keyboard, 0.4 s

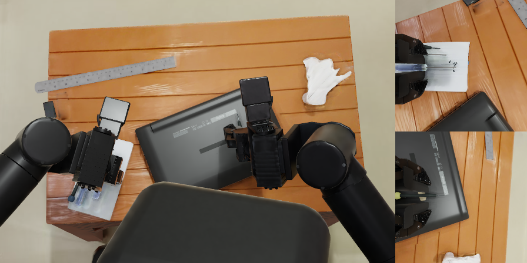R 99 1034 247, -7 90 42, 99 1 15, 20. L -207 1085 156, -14 99 3, 96 14 -24, 14. Camera 1106, 0 97 23, 100 0 0

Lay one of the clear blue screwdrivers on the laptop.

L> r26 x14
